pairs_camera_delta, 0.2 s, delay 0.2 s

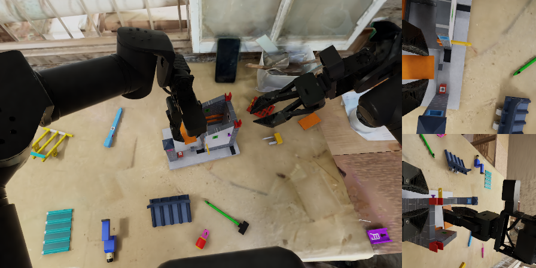R 145 -46 598, -85 38 36, -24 -89 39, 24. L -36 10 699, 7 59 81, -94 31 -14, 38. Camera 718, 0 -40 -91

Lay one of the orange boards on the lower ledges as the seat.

R: rotation rx=+0.0 ry=-0.1 rz=+0.0 grip=+1 | L: position x=+15 y=+5 z=-1 rotation rx=-1.5 ry=+1.3 rz=+0.6 grip=-14
